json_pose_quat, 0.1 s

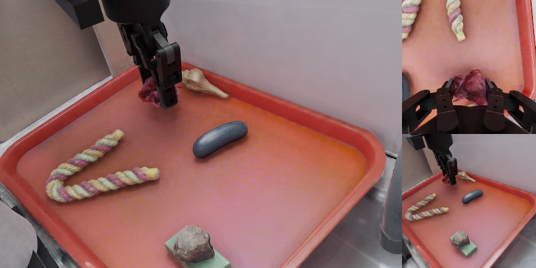R 289 73 47, -4 6 -100, 15 99 6, 43. Camera 72 -393 362, 38 68 -62, 76 -61 -21
{"arm": {"position": [0.289, 0.073, 0.047], "rotation": [0.021, -0.077, -0.996, -0.030], "gripper": 0.043}}

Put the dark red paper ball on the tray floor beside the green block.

{"arm": {"position": [0.281, 0.011, 0.073], "rotation": [0.030, -0.073, -0.996, -0.032], "gripper": 0.003}}
